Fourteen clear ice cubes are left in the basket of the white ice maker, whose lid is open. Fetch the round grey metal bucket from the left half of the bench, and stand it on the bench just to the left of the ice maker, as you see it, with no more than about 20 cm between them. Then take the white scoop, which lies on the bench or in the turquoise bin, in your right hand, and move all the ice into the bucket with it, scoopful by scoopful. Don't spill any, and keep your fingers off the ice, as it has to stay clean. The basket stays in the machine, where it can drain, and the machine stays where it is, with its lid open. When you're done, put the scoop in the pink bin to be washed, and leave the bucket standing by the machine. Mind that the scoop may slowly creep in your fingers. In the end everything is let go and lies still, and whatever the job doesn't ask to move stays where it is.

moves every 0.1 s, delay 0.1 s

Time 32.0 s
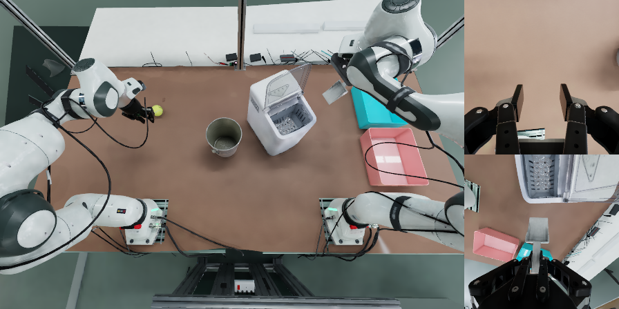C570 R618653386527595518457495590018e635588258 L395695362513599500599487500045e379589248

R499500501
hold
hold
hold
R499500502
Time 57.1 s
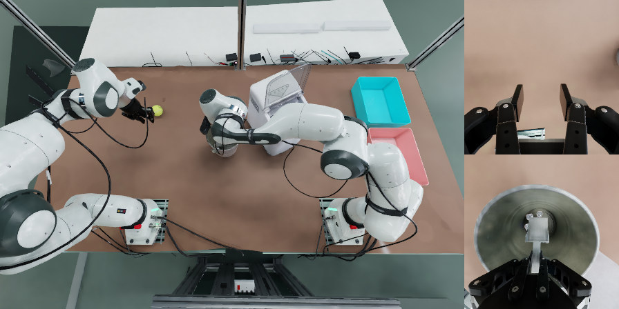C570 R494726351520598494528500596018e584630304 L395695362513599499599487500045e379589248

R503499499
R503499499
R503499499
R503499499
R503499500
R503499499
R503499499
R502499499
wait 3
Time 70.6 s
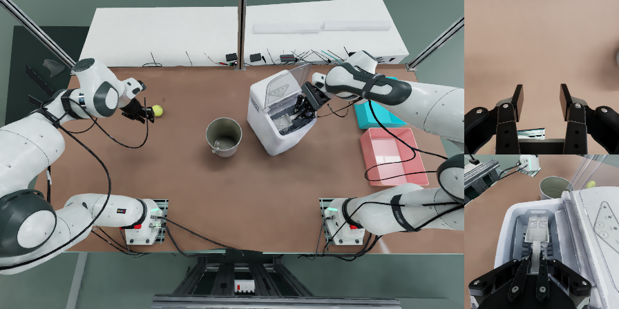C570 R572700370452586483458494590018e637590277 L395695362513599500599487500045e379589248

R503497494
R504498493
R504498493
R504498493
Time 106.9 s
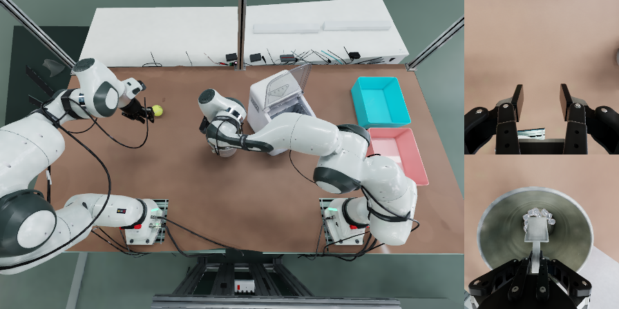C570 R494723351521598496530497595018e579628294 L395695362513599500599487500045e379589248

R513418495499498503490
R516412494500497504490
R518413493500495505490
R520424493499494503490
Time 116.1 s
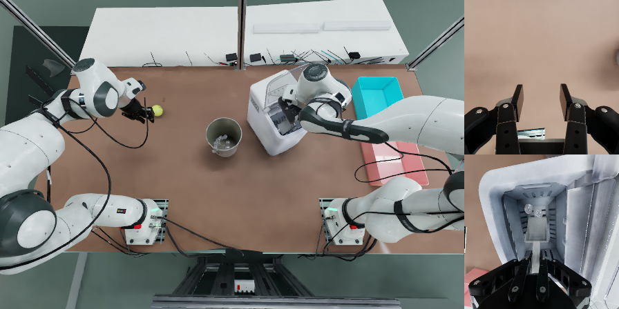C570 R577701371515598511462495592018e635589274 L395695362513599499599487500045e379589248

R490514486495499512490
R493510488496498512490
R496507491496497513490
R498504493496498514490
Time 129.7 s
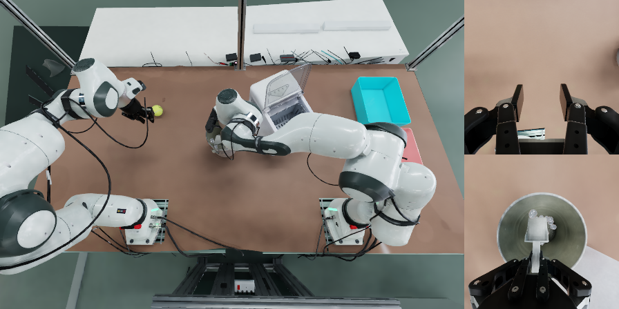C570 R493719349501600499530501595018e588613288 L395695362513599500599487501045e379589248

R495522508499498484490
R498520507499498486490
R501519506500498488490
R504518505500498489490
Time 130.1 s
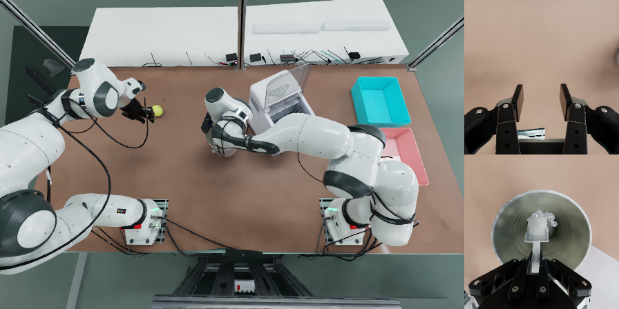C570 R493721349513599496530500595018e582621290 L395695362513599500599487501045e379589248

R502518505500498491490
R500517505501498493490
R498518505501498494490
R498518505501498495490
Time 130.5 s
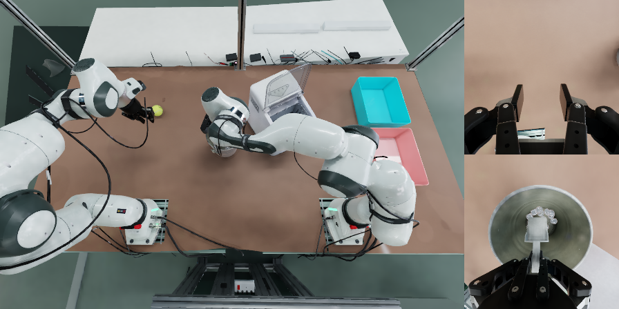C570 R495721349518598495530500595018e580624291 L395695362513599500599487501045e379589248

R499518505501498495490
R499518505502498496490
R498517504502498497490
R497514502501498497490
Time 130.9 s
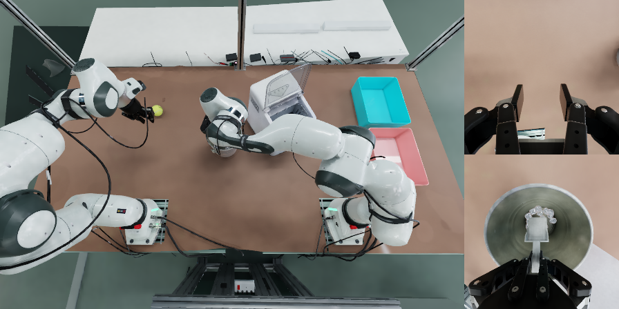C570 R495723350520598495530499595018e579626292 L395695362513599499599487501045e379589248

R497508501
R498503501
hold
R501497501
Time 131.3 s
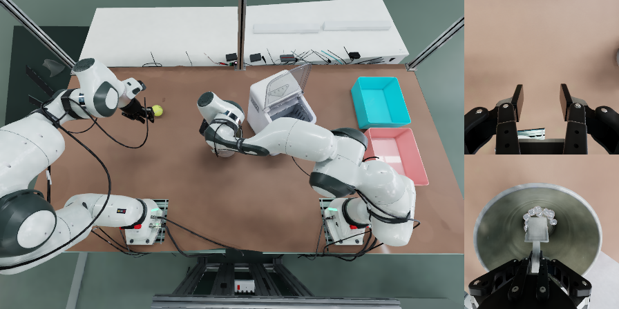C570 R494726350522597496528497596018e577630292 L395695362513599499599487501045e379589248

R503497500
R503498499
R503499498
R502499498
R502499498
R502499498
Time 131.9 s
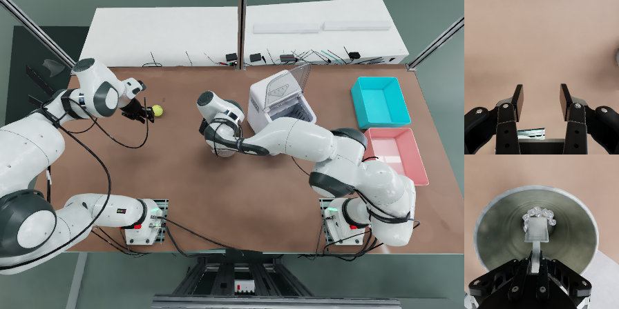C570 R494726351522597497528497596018e577630292 L395695362513599499599487501045e379589248

R502499498
R502499498
R502499498
R502499498
R502499498
R502499498
R501499498
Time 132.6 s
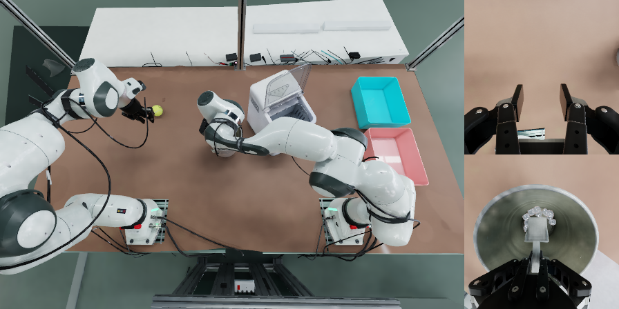C570 R494726351522597497528497596018e577630292 L395695362513599499599487501045e379589248

hold
hold
hold
hold
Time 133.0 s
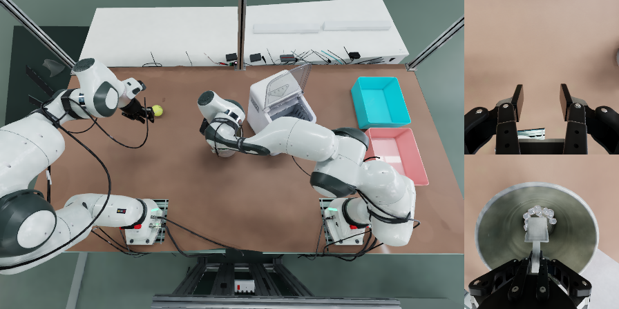C570 R494725350523597496528497596018e577629292 L395695362513599499599487501045e379589248

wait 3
R499495501
R500490500
R501473500
R503459499500500501490
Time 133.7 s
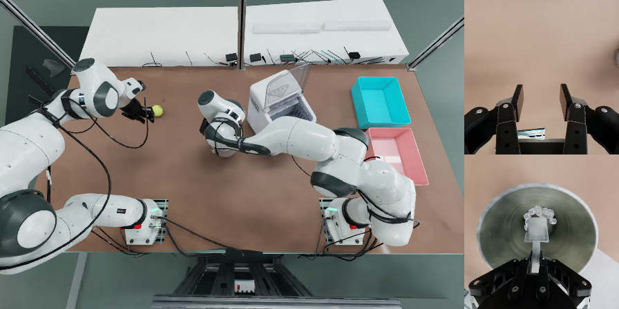C570 R494724350522597496528498596018e578628292 L395695362513599499599487501045e379589248

R506443499501500501490
R508433499501499502490
R511428499501498502490
R513428499501497502490
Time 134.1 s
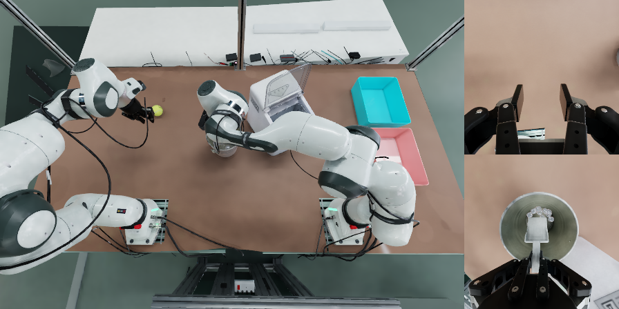C570 R495708350519598496528498596018e581622290 L395695362513599499599487501045e379589248

R515432498501497501490
R517436498
R523441496500498498490
R528444495500499496490
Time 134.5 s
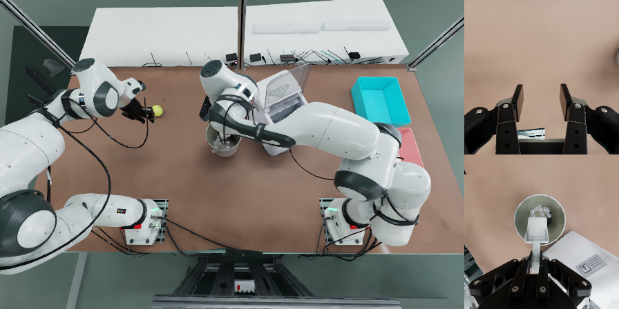C570 R500686349517598497526498597018e588614288 L395695362513599499599487501045e379589248

R536447493500499494490
R541449492499499492490
R530466495500499494490
R516481499500500496490
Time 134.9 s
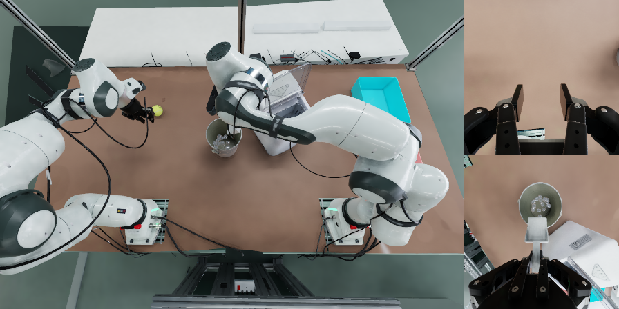C570 R511670346523597496525499597018e594608286 L395695362513599499599487501045e379589248

R505495502
R500502503
R499504504
R498503504
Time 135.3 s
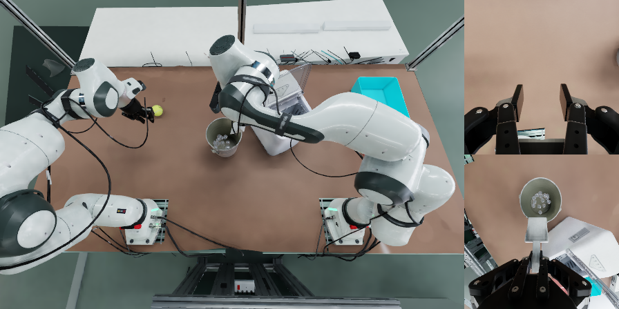C570 R514666345524597495525499597018e596606285 L395695362513599499599487501045e379589248

R498503504
R497503503
R497501503
R496499502
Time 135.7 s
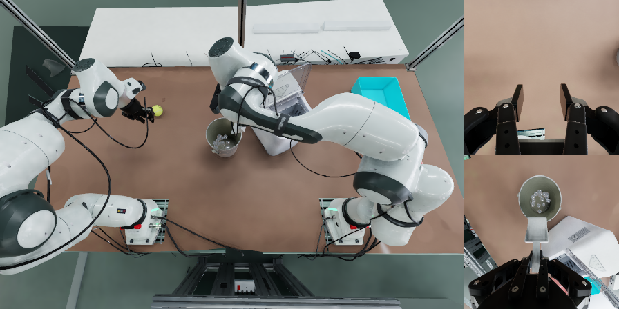C570 R515668345525597495525498597018e595607285 L395695362513599499599487501045e379589248

R497497502
R498497501
R499498501
hold
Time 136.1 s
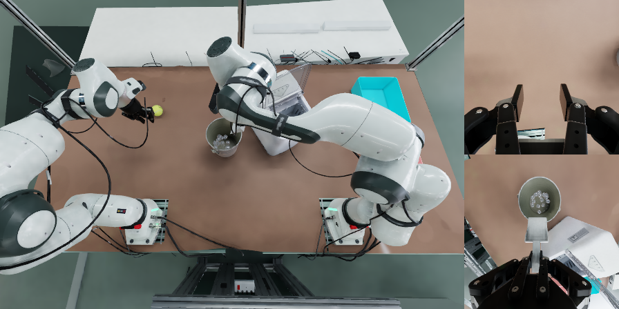C570 R514667346525597496525498597018e594607286 L395695362513599499599487501045e379589248

hold
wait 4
R507498498
R514496495500500501490
R528493491501500502490
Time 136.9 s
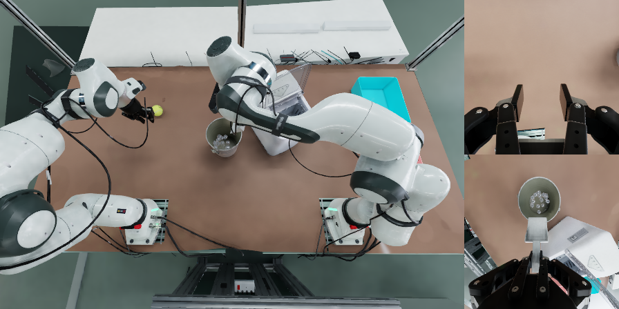C570 R514667346525597496525497597018e595607286 L395695362513599499599487501045e379589248

R541490486501500503490
R548488482501500505490
R553488478500500506490
R557490477500500506490
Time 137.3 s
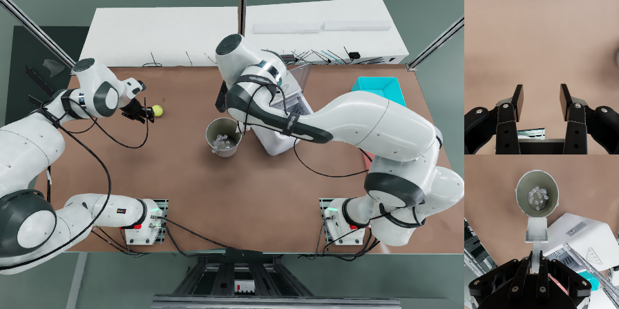C570 R521664345525597497526496597018e601602283 L395695362513599499599487501045e379589248

R558493477501500506490
R546499481501500506490
R545502481501499506490
R547504483501499506490
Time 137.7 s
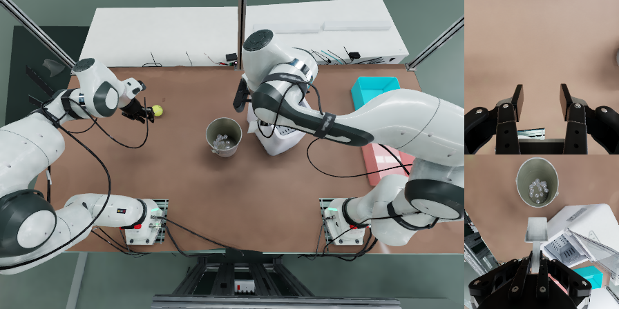C570 R535660342522597497527497596018e616594277 L395695362513599499599487501045e379589248

R551504484501499506490
R542504486501499506490
R544505487501500507490
R546506488501500507490
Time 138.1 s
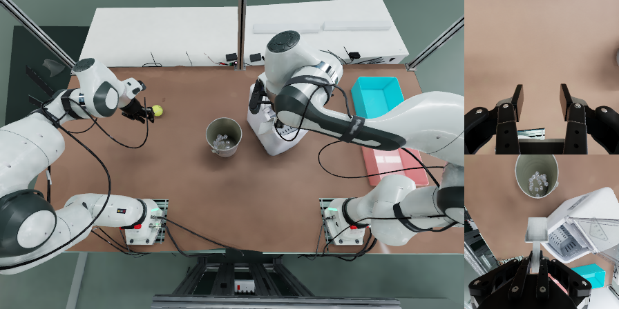C570 R546659339520598497527497596018e628590272 L395695362513599499599487501045e379589248

R551508489502499507490
R542508490502499506490
R543509490502499507490
R545510490502499507490
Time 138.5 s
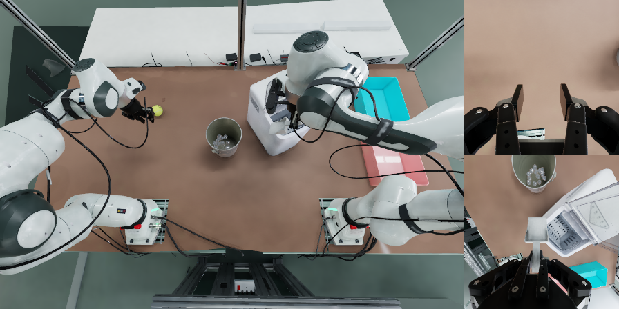C570 R559659339517598498528497596018e639588267 L395695362513599499599487501045e379589248

R549511491502499508490
R540511491501499507490
R541511490501499508490
R542512490502499508490
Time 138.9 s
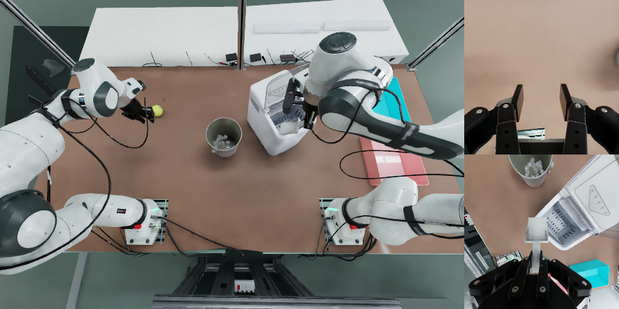C570 R571660339515599498529498596018e650589262 L395695362513599499599487501045e379589248

R547514491502499508490
R537513491502499507490
R538513490502499508490
R539514490503499508490
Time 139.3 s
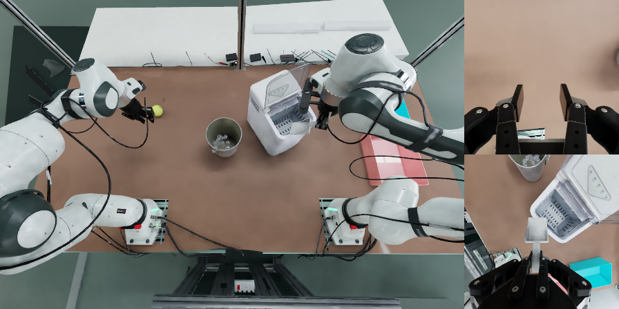C570 R583661339512599498529498596018e659590257 L395695362513599499599487501045e379589248

R544515491503499508490
R535514490502499508490
R536515490502499508490
R537516490503499508490
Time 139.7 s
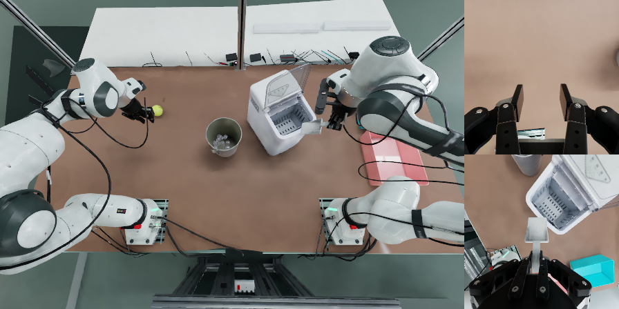C570 R595663339509600498530499595018e667593251 L395695362513599499599487501045e379589248

R541517491503499508490
R531516491503499508490
R532516490503499509490
R534517491503498509490
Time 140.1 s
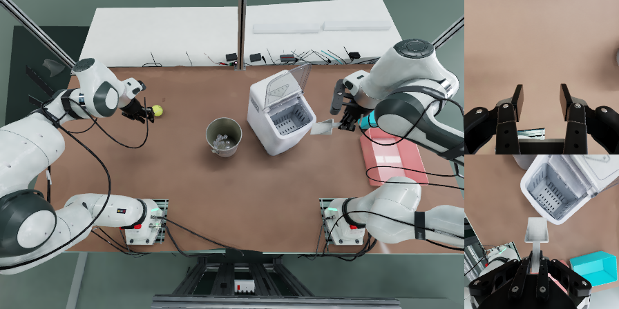C570 R607665340507600499531499595018e674597245 L395695362513599499599487501045e379589248

R539518491503498509490
R528516491503498508490
R528517490504499508490
R529517491504498508490
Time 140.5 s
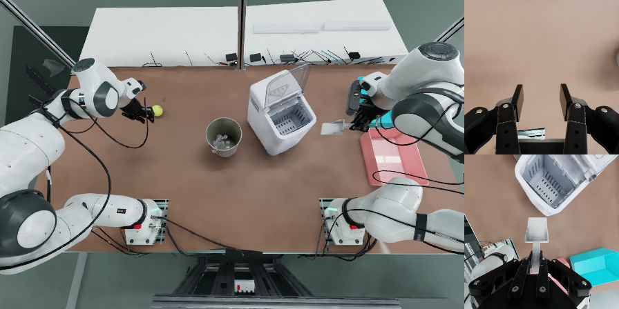C570 R619667340504600499532500595018e679601239 L395695362513599499599487501045e379589248

R535519492504498508490
R525517492504498508490
R525518491504498509490
R526519491504498509490
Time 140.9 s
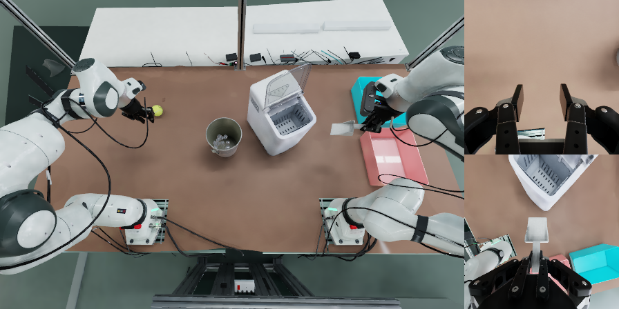C570 R632669340501600500532500595018e683606233 L395695362513599499599487501045e379589248

R531520492504498509490
R521518492504498508490
R521519493504498508490
R522520494505498508490
